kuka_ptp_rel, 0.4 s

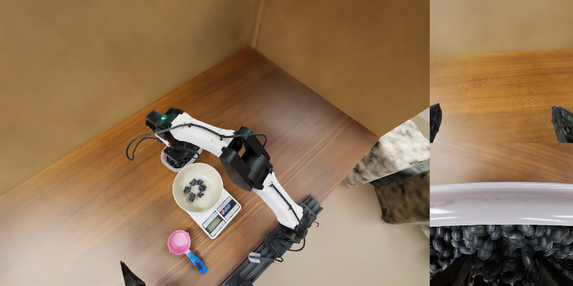R joints 16 137 117 -70 0 3, 446 -121 42, 0 0 -100, 22 -98 0, 45. L joints 2 2 0 -6 6 3, 244 240 167, 99 -7 -11, -8 -100 -5, 96. Camera 144 -32 766, 33 -28 -90, -64 -77 0

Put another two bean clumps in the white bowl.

R: PTP_REL {A1 0.15, A2 -0.42, A3 -0.92, A4 0.78, A5 0.13, A6 0.18}
R: GRIP(39.5)
